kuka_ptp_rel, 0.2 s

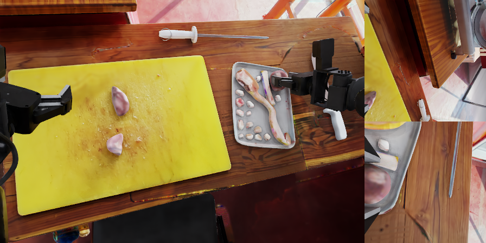R joints 160 -122 -143 -95 -69 42 -13, 475 -339 38, 54 14 -83, 24 -97 -1, 62. L joints 25 18 30 -152 15 70 -30, 356 323 218, 78 -23 -58, -27 -96 2, 107. Camera 142 185 705, 26 -25 -93, -6 -97 24

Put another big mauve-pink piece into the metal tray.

R: PTP_REL {A1 -0.18, A2 1.67, A3 -1.92, A4 -3.99, A5 -3.91, A6 2.49, A7 -3.56}
R: GRIP(71.5)
